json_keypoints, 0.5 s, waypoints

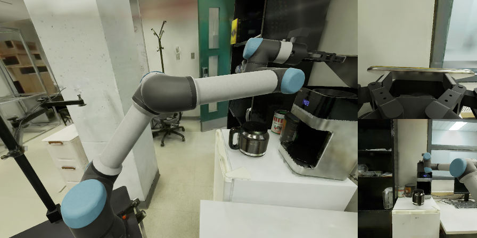R 891 -181 476, 75 -63 -21, -65 -76 0, 85. Camera 132 -419 527, 41 82 -39, 88 -47 -8
{"arm": {"points": [801.8, -105.0, 500.9, 925.2, -140.9, 475.9, 857.6, -220.9, 476.3]}}

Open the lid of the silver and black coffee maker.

{"arm": {"points": [802.2, -106.9, 530.3, 925.6, -142.8, 505.3, 858.0, -222.7, 505.7]}}
